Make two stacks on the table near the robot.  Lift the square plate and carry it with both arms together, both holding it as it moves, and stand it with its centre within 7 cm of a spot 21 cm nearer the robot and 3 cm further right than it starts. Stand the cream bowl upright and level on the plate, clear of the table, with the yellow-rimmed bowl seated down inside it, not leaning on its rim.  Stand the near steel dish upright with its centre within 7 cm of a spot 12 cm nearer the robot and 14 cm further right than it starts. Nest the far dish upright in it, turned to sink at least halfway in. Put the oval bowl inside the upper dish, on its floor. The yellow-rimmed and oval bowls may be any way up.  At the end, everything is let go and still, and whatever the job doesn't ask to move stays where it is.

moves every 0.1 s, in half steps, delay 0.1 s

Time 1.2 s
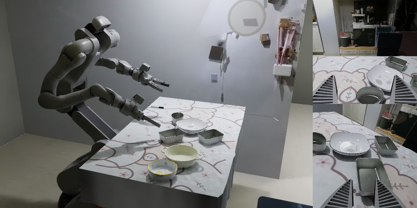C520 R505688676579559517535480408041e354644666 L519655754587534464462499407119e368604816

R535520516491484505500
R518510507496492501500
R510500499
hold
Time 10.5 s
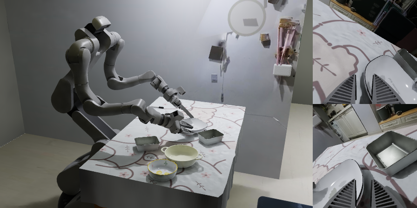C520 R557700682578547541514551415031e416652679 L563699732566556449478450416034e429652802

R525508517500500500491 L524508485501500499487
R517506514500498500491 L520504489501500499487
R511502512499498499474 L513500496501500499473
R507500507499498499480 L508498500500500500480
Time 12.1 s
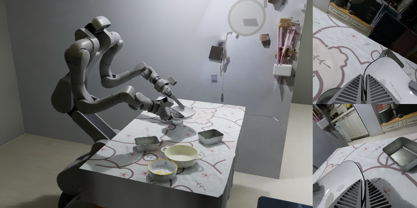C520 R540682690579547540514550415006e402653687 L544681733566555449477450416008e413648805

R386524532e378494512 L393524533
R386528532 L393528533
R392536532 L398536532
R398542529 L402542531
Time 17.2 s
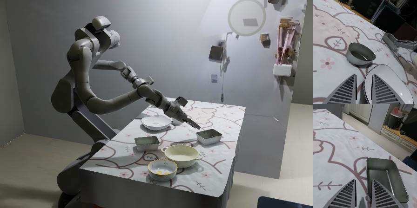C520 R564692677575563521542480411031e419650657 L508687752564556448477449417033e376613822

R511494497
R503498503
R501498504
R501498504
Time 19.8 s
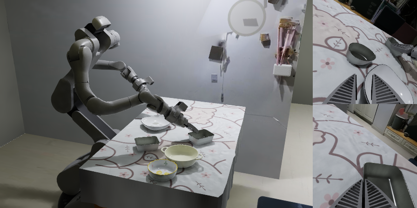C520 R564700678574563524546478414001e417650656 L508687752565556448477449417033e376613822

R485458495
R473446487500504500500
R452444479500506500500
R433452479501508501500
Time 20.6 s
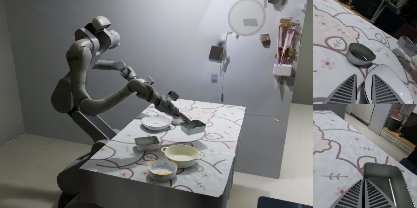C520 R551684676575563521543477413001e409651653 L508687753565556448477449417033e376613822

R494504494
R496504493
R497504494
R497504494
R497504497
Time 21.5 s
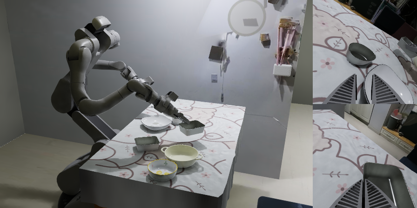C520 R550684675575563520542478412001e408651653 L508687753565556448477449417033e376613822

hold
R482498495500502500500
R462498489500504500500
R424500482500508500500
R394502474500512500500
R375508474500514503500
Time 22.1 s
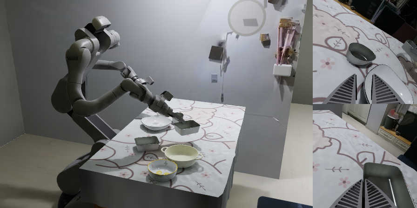C520 R540682672576562517538478410001e398652653 L508687753565556448477449417033e376613822

R369510473499514504500
R375510476500512503500
R382510478500512503500
R391510482500510503500
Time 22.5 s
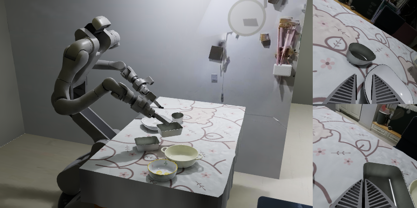C520 R516682665577563509529478407001e374650657 L508687753565556448477449417033e376613822

R398510484500510503500
R408512486499508501500
R417514489501508501500
R429522490501508501500
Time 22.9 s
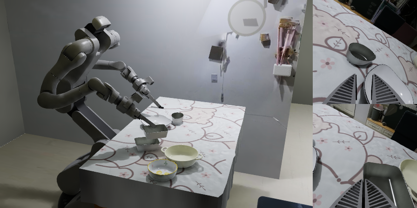C520 R497683660577563504523477406001e353642664 L508687753565556448477449417033e376613822

R442530492501506501500
R466538497
R487546498
R499538499
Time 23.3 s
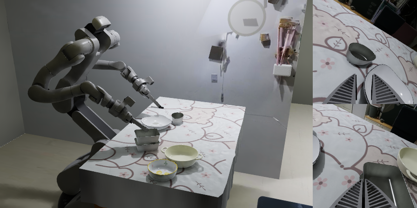C520 R488690659577564502521478405001e341635670 L508687753565556448477449417033e376613822

R500532503
R500522503
R501516501
R503508503499500499514
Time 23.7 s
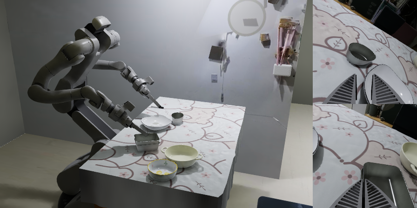C520 R488696659577564502521478405001e340634671 L508687753565556448477449417033e376613822

R503502503499500499514
R500502503500500500511
R499504504
R499504504
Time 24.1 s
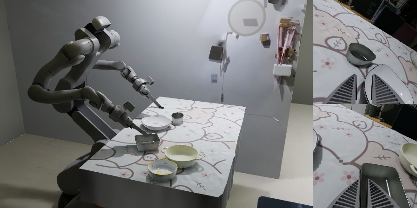C520 R489696658577563501520477405012e340634671 L508687753565556448477449417033e376613822

R499504504
R497504503
hold
hold
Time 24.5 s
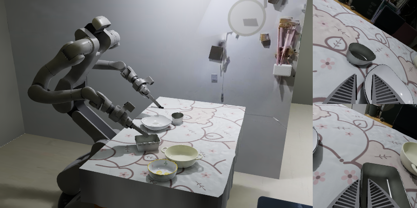C520 R488696659577564501520477405013e340634671 L508687753565556448477449417033e376612822

hold
R500480506 L510492519506498497500
R498460510 L516484537510496496500
R516454496499502499500 L527474566520492492500
R532456478 L532470583526492492500
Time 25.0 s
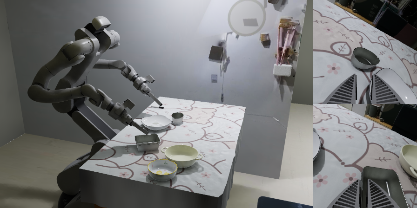C520 R488692660577564501520478405013e341635670 L511684758568556452477455414033e376611822

R569464448494506497509 L527476568521494493500
R596474421490510496509 L519482543514496495500
R612486412490510496512 L509492521509498497500
R615490406490508496508 L501500507
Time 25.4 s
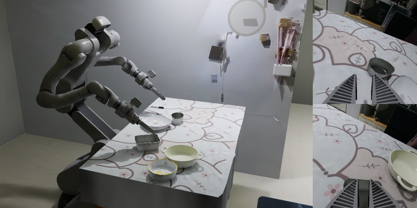C520 R501688649577564495515474405022e355644665 L516679771572558463479467408033e375609823

R606496411490508496509 L499504501
R598500420492508494506 L499504501
R569506442493506496505 L499504501e504492510
R547508463496504496500 Le504492513
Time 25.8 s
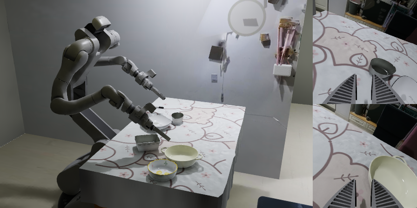C520 R519690633577562488510469405032e374651659 L516679771572559464479468407033e375609823

R524504482
R511496492
R507492499
R506494497
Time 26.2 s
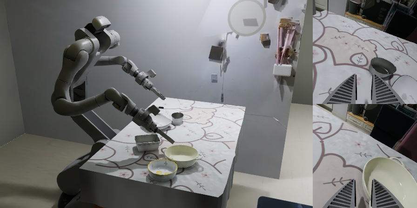C520 R523692630578561486509468406033e378652658 L516679771572559464479469407033e376609824

R504496499
hold
hold
hold
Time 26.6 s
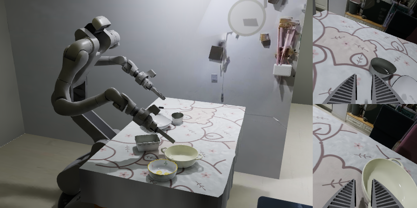C520 R524691630578561486508468406033e379652658 L516679771572559464479468407033e376608824

hold
R513510499
R526518498499498501500
R535524494
R541528488
R537526489
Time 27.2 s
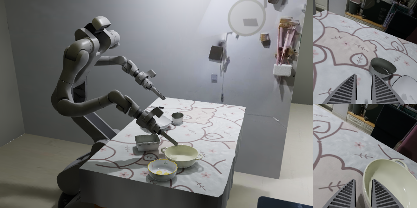C520 R529696630578561486509467406033e382653657 L516679771572559464479468407033e376608825

R531520492
R523514495499500499490
R517508495500500500490
R510504499500500500472
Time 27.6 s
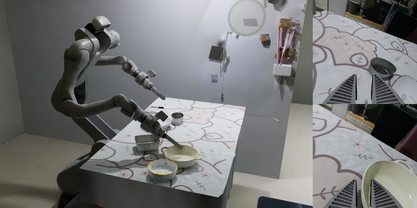C520 R534700628578561486509467406025e387653658 L516679771572559464479468407033e376608825

R506502500501500499478
R501502501500500500494
R500502500500500500494
R499486501500500500494
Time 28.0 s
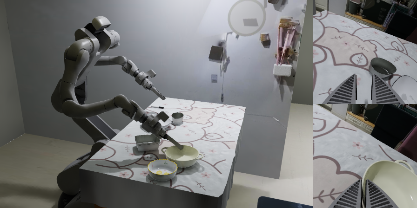C520 R535700628578561486509467406007e388653657 L516679771572559464479468407033e376608825

R497470503
R491444520500494500494
R485426534500490500494
R469424563499480499494
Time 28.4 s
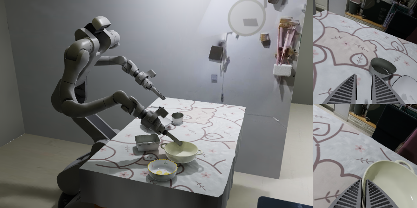C520 R534694632578562489512467406007e387653656 L516679771572559464479468407033e376608825

R456432590499472499494
R441458609500468500494
R438474612500466500494
R438488618500466500494
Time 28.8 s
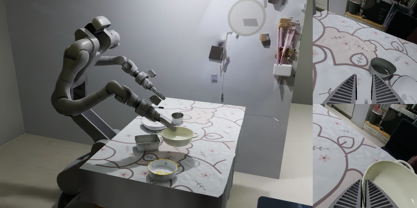C520 R525682651579561504530467410007e380650650 L516679771572559464479468407033e376608825

R438492620499466501494
R437500628499464501494
R438502623500464500494
R437508622500464500494
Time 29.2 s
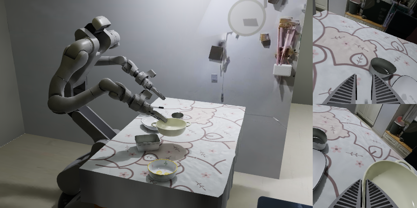C520 R513680676576561523550467420007e370645646 L516679771572559464479468407033e376608825

R438508623500464500494
R438508623500464500494
R438506620499464499494
R440506619499464499494
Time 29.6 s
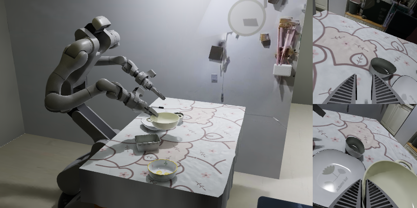C520 R501682701567561542569468435007e365641642 L516679771572559464479468407033e376608825

R445504616499464499494
R454504605499468499494
R463504594499472496494
R478508563499480496494
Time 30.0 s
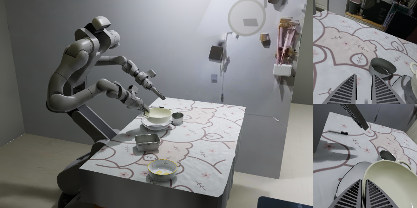C520 R488685726555561556583468454007e367641639 L516679771572559464479468407033e376608825

R487510538499486499494
R498504516
R503498506e498504507
R504496501e496502507
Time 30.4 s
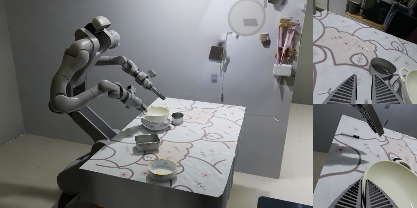C520 R485687733551562560586467461007e370642639 L516679771572559464479468407033e376608825

R501496501
hold
hold
hold
hold
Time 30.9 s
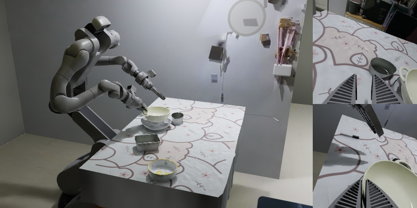C520 R486687733551561560586467461007e370642640 L516679771572559464479468407033e376608825

hold
R500510500501504501494
R501520499503506503494
R501532499
R500538500
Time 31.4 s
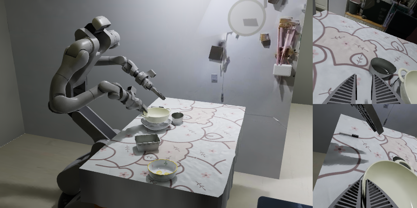C520 R486689732552561560586468459007e368642641 L516679771572559464479468407033e376608825

R499536501
R496532504
R494522506
R494516506
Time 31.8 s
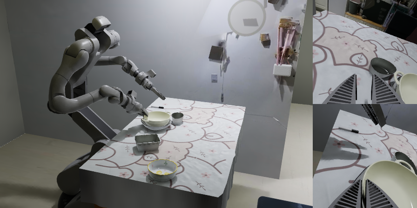C520 R486695732552561559585468459007e367642641 L516679771572559464479468407033e376608825

R496510504501500501514
R496506504501500501510
R496504504501500501508
R496506501
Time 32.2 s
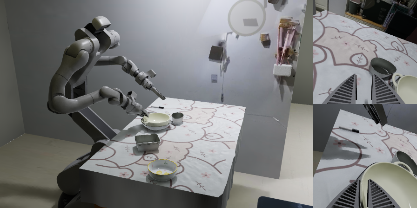C520 R486696732552561560585468459016e367642642 L516679771572559464479468407033e376608825

R496506501
R497504500
R499504501
hold
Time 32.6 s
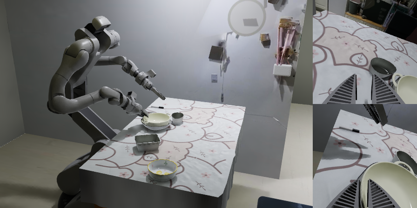C520 R486697732552561560585469458016e367642642 L516679771572559464479468407033e376608825

hold
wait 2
R494482503
R489462505
R499454504503500500500
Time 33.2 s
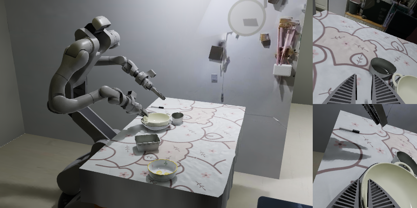C520 R485695733552561560585469458016e367643642 L516679771572559464479468407033e376608825

R513460499504502504500
R561470486511508512505
R604474478518512516505
R635480470521516516508
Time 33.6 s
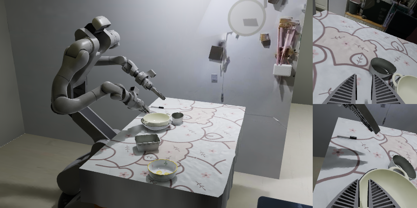C520 R491689733549561563586478454018e374646644 L516679771572559464479468407033e376608825

R645480469522516517506
R648484469524516519508
R648486469524516519506
R635498470521516516507
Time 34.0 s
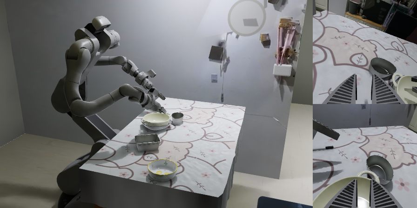C520 R517688727547558567582500443027e397652652 L516679771572559464479468407033e376608825

R624506473520514515505
R582514485514508509500
R550518491506504503500
R521510496
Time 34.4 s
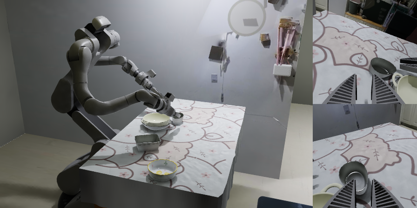C520 R536692723547555569577514437032e414651657 L516679771572559464479468407033e376608825

R508498500
R501494501
R501496501
R501496501
hold
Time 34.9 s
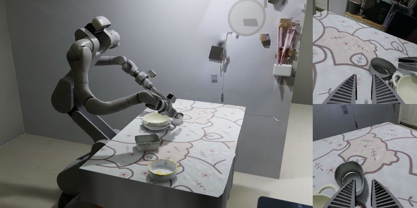C520 R538693723547554569576514437032e415651658 L516679771572559464479468407033e376608825

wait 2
R507508513
R512518524503500500500
R522524532
R526528533
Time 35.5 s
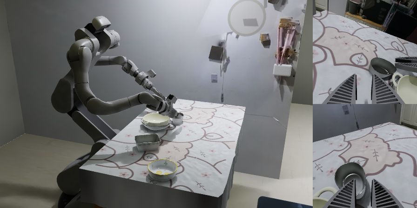C520 R539695726547554570577515438032e417651660 L516679771572559464479468407033e376608825

R526524530
R524520524
R518514516499502499486
R513508510499502499486
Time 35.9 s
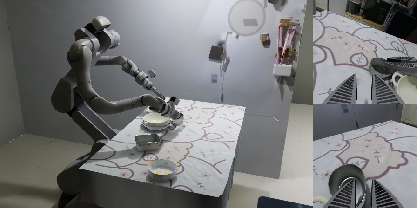C520 R543699732547553571577516438029e420651664 L516679771572559464479468407033e376608825

R507506504500500500476
R506504500500500500484
hold
R501502501
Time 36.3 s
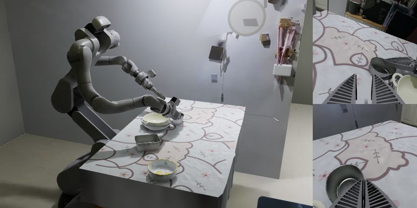C520 R545700733547553570576515437003e421650666 L516679771572559464479468407033e376608825

R501488501
R500474500
R499446496
R500426492
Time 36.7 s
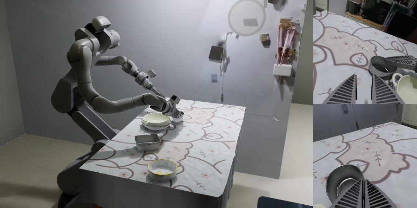C520 R544697734547553571577515438003e422650665 L516679771572559464479468407033e376608825

R500404483500504500498
R496394479500508500498
R492416480500506500498
R493442481500506500498
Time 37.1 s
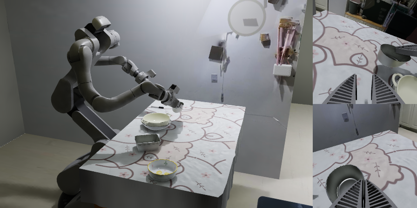C520 R543678732548553569575515436003e423649664 L516679771572559464479468407033e376608825

R497472486
R500492492
R502500493
R502500493
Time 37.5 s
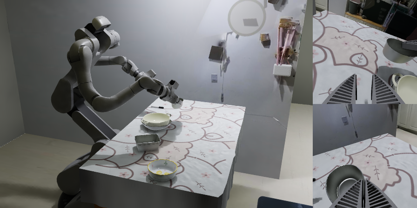C520 R543673731550553569574515435003e424649663 L516679771572559464479468407033e376608825

R502500493
R502502493
R501502496
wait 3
R489502483500506500498
R478502463500512500498
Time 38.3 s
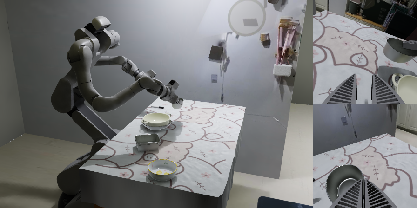C520 R543673729551553568573515433003e422650663 L516679771572559464479468407033e376608825

R455508433499522501498
R437514408499532501498
R421520395499536501498
R413522395500536503498
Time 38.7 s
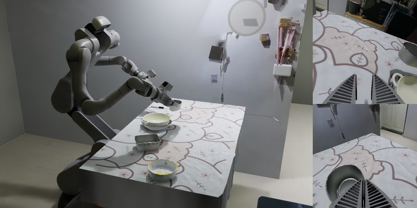C520 R535672713563553557560514421003e407653664 L516679771572559464479468407033e376608825

R413522392500538503498
R414522394500538503498
R414520397501538501498
R417518397501538501498
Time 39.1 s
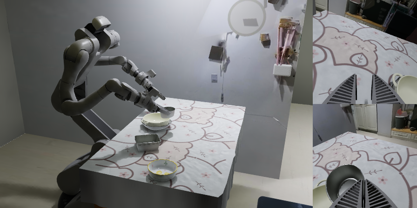C520 R519675688576554537535513407003e382654672 L516679771572559464479468407033e376608825

R418518398501536501498
R423516397500536500498
R427516401500536500498
R431516408503534500498
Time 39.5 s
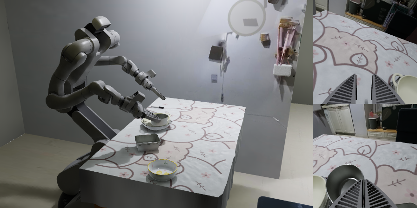C520 R504677666583553515510513401003e362647685 L516679771572559464479468407033e376608825

R438516415503530500498
R443516421501528499498e462462550
R450518428500526500498e472468543
R453522434500524500498
